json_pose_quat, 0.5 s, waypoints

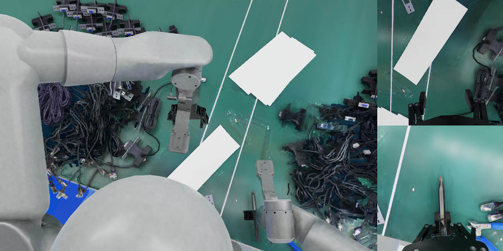R 248 -172 32, 16 6 -98, 36 -93 0, 9. L 398 85 190, -8 -3 -100, -20 98 -1, 67. Camera 73 -26 1044, 34 12 -93, 32 -95 0
{"right": {"position": [0.248, -0.172, 0.032], "rotation": [0.017, -0.979, -0.181, -0.087], "gripper": 0.009}, "left": {"position": [0.398, 0.085, 0.190], "rotation": [0.042, 0.100, -0.994, 0.011], "gripper": 0.067}}

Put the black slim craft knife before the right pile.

{"right": {"position": [0.245, -0.173, 0.018], "rotation": [0.016, -0.980, -0.180, -0.087], "gripper": 0.000}, "left": {"rotation": [0.040, 0.103, -0.994, 0.006], "gripper": 0.068}}
